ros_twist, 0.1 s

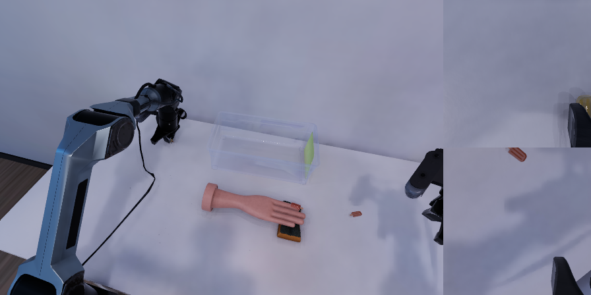R 330 -336 178, 33 -3 -94, 82 -48 31, 18. L 506 350 16, 11 21 -97, 98 -19 7, 12. Camera 2 5 603, 65 19 -74, 28 -96 0

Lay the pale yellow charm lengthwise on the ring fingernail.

right_twist: {linear: {x: 0.000, y: 0.000, z: 0.000}, angular: {x: 0.00, y: 0.00, z: 0.00}}
right_gripper: {position: 0.019}
left_twist: {linear: {x: 0.006, y: -0.046, z: 0.093}, angular: {x: 0.00, y: -0.02, z: -0.29}}
left_gripper: {position: 0.010}
